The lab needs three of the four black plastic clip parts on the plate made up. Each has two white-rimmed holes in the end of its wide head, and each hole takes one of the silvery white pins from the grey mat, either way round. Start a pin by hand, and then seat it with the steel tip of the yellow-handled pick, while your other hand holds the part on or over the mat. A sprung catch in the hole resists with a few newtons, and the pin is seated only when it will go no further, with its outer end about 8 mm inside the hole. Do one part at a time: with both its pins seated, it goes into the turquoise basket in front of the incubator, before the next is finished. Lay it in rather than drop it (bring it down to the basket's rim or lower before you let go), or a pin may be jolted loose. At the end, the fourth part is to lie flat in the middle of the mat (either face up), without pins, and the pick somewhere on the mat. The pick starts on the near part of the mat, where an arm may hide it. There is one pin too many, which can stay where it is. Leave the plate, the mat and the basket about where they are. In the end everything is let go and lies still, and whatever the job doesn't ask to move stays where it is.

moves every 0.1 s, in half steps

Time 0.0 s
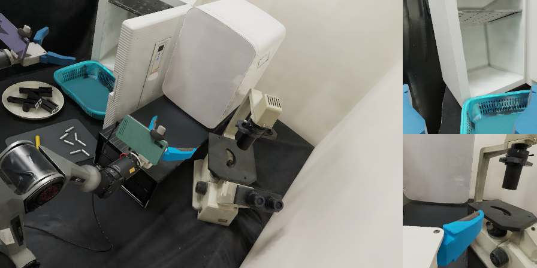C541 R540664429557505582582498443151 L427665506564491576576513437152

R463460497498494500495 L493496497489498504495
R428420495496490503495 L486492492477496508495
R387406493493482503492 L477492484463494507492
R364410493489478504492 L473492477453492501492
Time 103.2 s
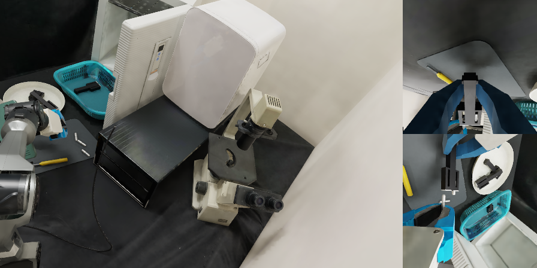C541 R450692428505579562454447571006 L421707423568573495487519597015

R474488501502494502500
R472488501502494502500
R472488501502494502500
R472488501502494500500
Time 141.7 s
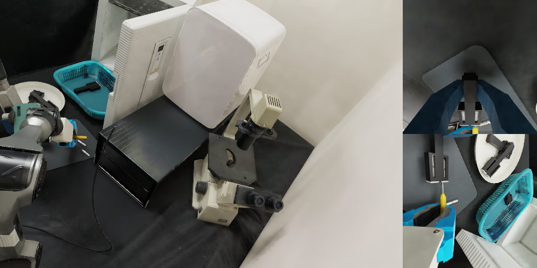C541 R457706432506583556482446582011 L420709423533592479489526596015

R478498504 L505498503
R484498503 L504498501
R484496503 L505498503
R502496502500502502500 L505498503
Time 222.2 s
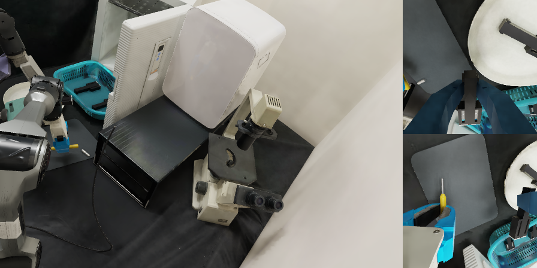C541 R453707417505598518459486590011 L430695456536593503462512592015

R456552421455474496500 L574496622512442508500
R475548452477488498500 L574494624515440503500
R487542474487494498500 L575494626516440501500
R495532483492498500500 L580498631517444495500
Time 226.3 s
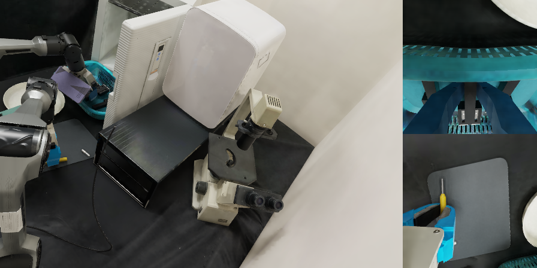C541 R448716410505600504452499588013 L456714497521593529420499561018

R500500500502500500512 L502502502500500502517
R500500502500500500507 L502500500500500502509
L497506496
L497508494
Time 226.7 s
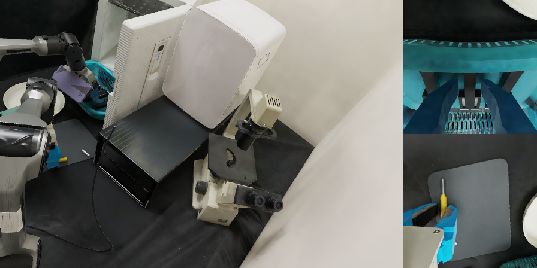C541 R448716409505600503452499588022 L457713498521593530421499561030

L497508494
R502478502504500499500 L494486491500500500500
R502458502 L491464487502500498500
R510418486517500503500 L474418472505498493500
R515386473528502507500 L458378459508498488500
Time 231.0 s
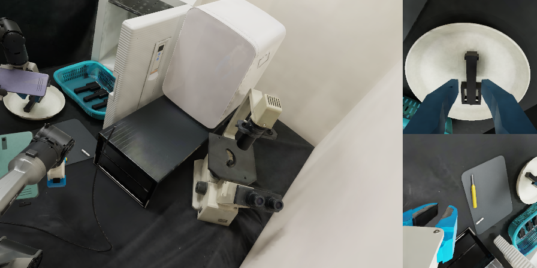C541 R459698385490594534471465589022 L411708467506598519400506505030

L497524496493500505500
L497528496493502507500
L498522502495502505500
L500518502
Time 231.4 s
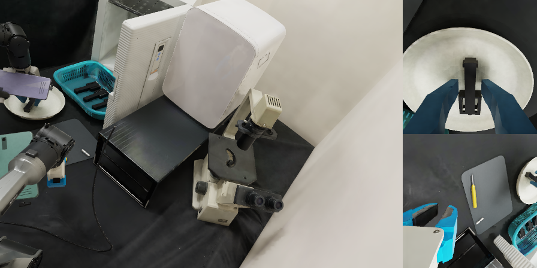C541 R459698385490594534471465589022 L411712466503599515400503504030

L500516502496502503500
L501516504496500503500
L500514502
L501508504
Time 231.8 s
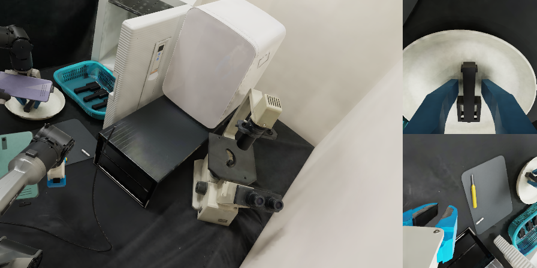C541 R459698385490594534471465589022 L410715466501599513400501504030

L503504506500502500500
L503502504
L503502504
L503500504
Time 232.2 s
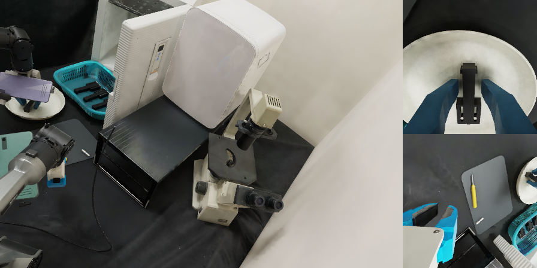C541 R459698385490594534471465589022 L410715466501599512400500504030

L503498504
L503498504
L503498504
L503498504
L503498504
L503498504
hold
L500498502500500500495
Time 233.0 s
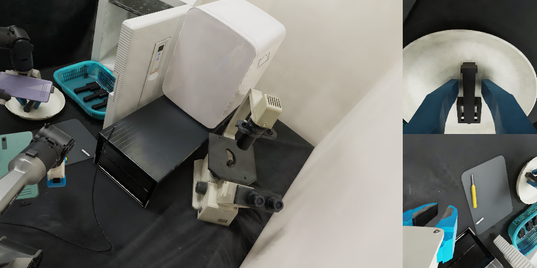C541 R459698385490594534471465589022 L410715466501599512400500505029

L500500502500500500495
L500500500500500500492
L500502500500500500492
L500502500500500500492
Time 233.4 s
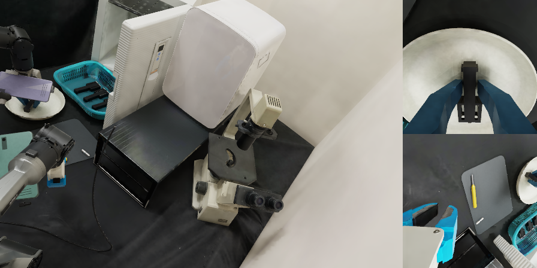C541 R459698385490594534471465589022 L410715467501599512400500505019

L498502498500500502492
L498502498500500502492
L498502498500500500494
L500502500500500500495
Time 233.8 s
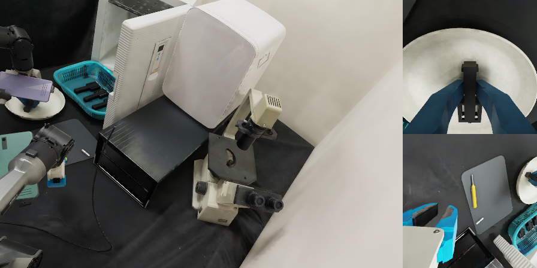C541 R459698385490594534471465589022 L410715467501599512400500505014

L498502498500500502495
L498502498500500502506
hold
L500480500503500495500
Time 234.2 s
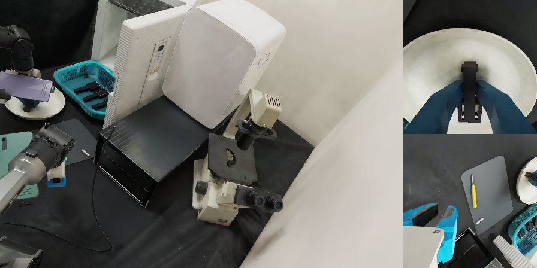C541 R459698385490594534471465589022 L410715467501599512400501505014

L500458500509502492500
L521430474513512485500
L543412447518520478500
L562436419513544485500
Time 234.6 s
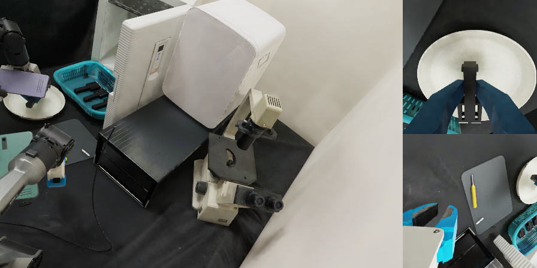C541 R459698385490594534471465589022 L415704463511597519401509512014

L569470401507562497500
L566496400505578507500
L565504404506586509500
L566502408505590507500
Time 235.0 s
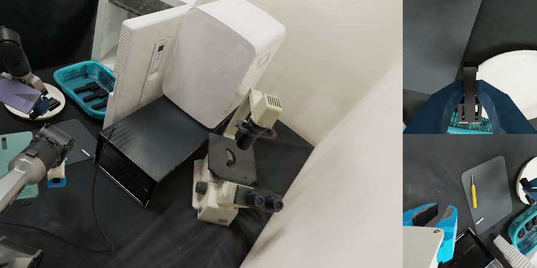C541 R459698385490594534471465589022 L427703447517597516415506552014

L568504408505590507500
L573508403505584507500
L576514398503578506500
L562530411500552508500
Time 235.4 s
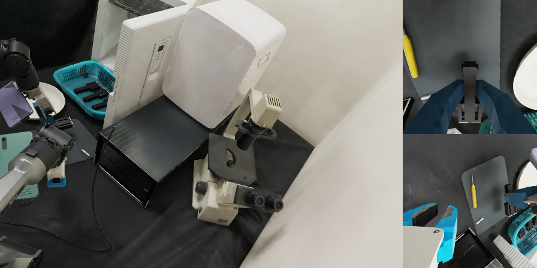C541 R459698385490594534471465589022 L439705432520598509447503584014

L547544428498532511500
L523548459496512513500
L510546480496504513500
L503534493498500509500
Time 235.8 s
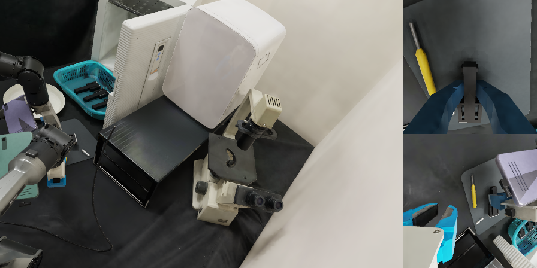C541 R459698385490594534471465589022 L443713426514599506455501589014

L501526496
L501514494
L501510494
L499510494
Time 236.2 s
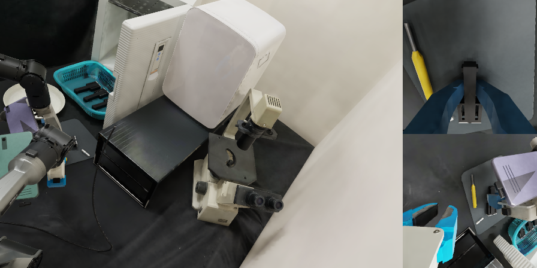C541 R459698385490594534471465589022 L443715426513599506455501589015

L497508494
L497506494
L497504494
L499504494
L499504494
L499504494
L499504494
L499504494
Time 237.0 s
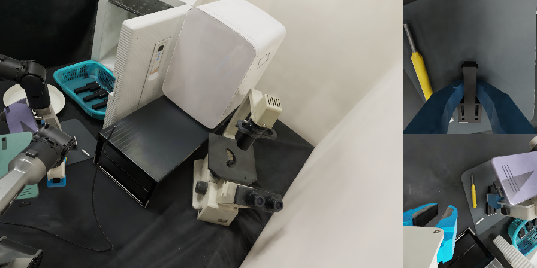C541 R459698385490594534471465589022 L443715426513599506455501589015

L497504494
L497502496
hold
hold
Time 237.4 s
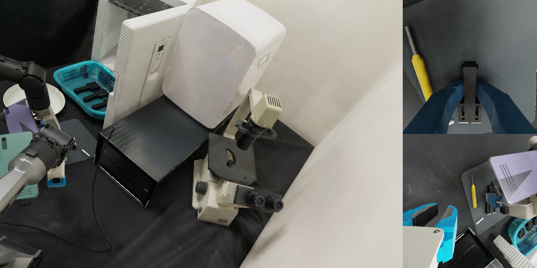C541 R459698385490594534471465589022 L443716425512599505455501589015

hold
L500498500500500500516
L500500500500500500516
L500500500500500500509
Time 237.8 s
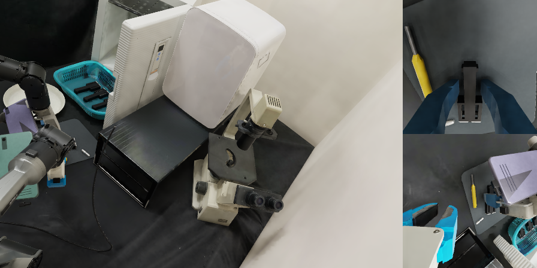C541 R459698385490594534471465589022 L443716425512599505455501589029

hold
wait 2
L498472500501500494500
L494444499502500489500
L467404508503500475500
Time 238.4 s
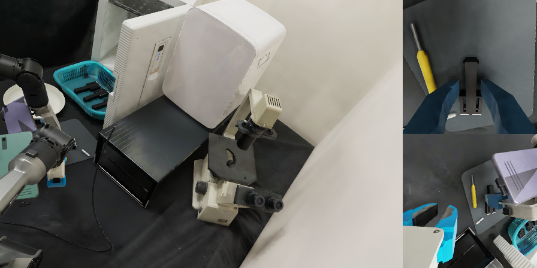C541 R459698385490594534471465589022 L443711425517598506455502589029

L441380519503500465500
L435398524505500471500
L451426521504502477500
L474462513504502487500
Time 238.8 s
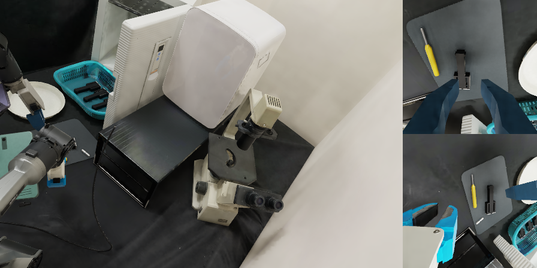C541 R459698385490594534471465589022 L434695428531595508455508589029

L487484507
L496494503
L501496504
L501496504
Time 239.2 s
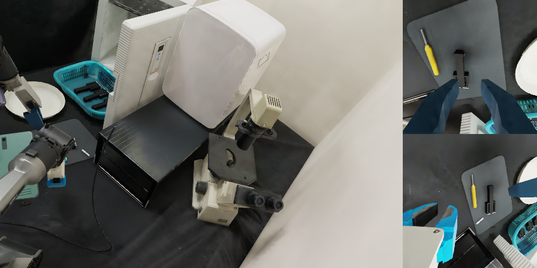C541 R459698385490594534471465589022 L433694428533594508455508589029

L501494504
L500496502
L500496502
L500494502
L500494502
L500494502
L500494502
L501494504
L500496502
L500496502
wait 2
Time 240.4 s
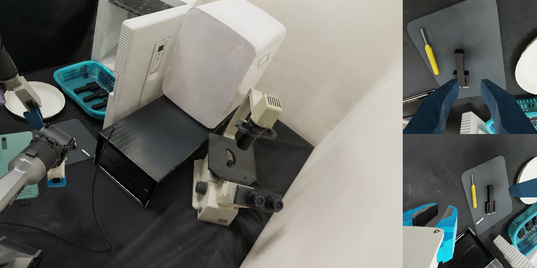C541 R459698385490594534471465589022 L433694428533594508455508589029

hold
hold
hold
hold
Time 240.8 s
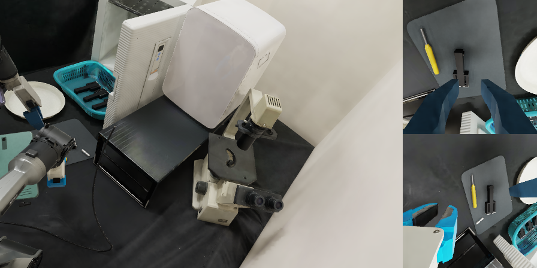C541 R459698385490594534471465589022 L433694428533594508455508589029

hold
hold
hold
hold
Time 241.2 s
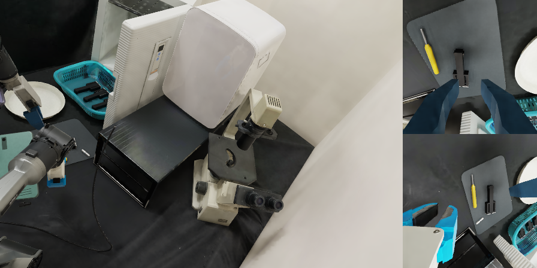C541 R459698385490594534471465589022 L433694428533594508455508589029

done
